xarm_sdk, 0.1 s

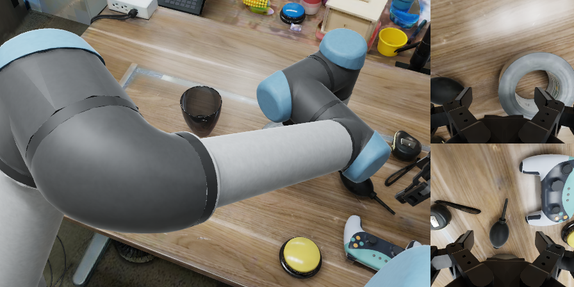R 565 -222 146, 11 24 -97, -95 32 -3, 85. L 616 -24 93, 0 1 -100, 26 97 1, 85. Camera 34 -19 870, 54 20 -81, 35 -94 0
right.set_servo_cartesian([564.8, -222.3, 146.5, -178.4, 15.1, -108.4])
right.set_gripper_position(848)
left.set_servo_cartesian([616.0, -24.1, 92.8, 179.7, -0.1, 165.1])
left.set_gripper_position(847)

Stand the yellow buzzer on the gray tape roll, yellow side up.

right.set_servo_cartesian([564.7, -222.2, 146.4, -178.4, 15.1, -108.4])
right.set_gripper_position(846)
left.set_servo_cartesian([607.7, -27.8, 93.7, 179.6, -0.2, 165.1])
left.set_gripper_position(850)
